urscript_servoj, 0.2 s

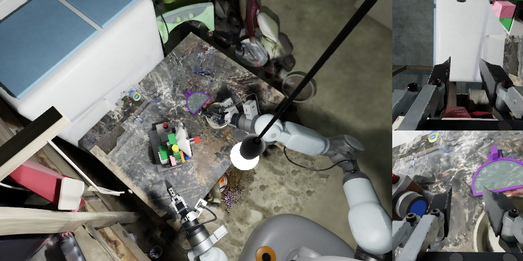R joints -25 36 10 101 102 -36 48, 671 -370 123, 85 0 -53, -20 -93 -31, 33. L joints 110 72 -61 -115 -58 22 -57, 622 -20 242, 90 -44 -1, -1 -1 -100, 31. Camera 483 17 1099, 17 -28 -94, -85 -53 0
servoj([-0.4418, 0.6264, 0.1783, 1.7589, 1.7808, -0.6241, 0.8351]) # right
rq_move(165) # right
servoj([1.9265, 1.2533, -1.0675, -2.0095, -1.0189, 0.3886, -1.0005]) # left
rq_move(170) # left

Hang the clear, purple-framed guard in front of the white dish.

servoj([-0.2647, 0.6143, 0.0181, 1.6102, 1.8153, -0.6956, 0.8224]) # right
rq_move(163) # right
